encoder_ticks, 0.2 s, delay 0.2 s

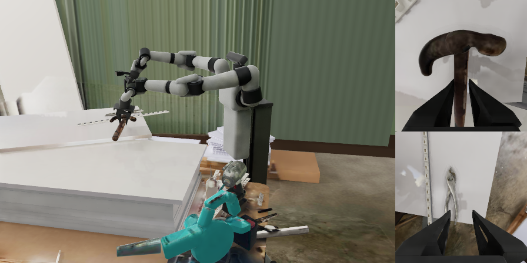R joints -68 70 -40 -77 50 70 -37, 483 -484 340, 43 4 -90, 11 -99 1, 44. L joints -79 -18 -54 -38 -13 24 -77, 566 -157 260, 11 -17 -98, -94 31 -15, 28. Camera 826 1701 880, -32 -88 -34, -94 34 0
1274,2847,1597,1177,2621,2847,1624,44,1148,1848,1430,1614,1905,2322,1171,28

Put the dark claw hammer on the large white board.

1274,2847,1597,1177,2621,2847,1624,45,1162,1833,1441,1627,1885,2309,1184,0
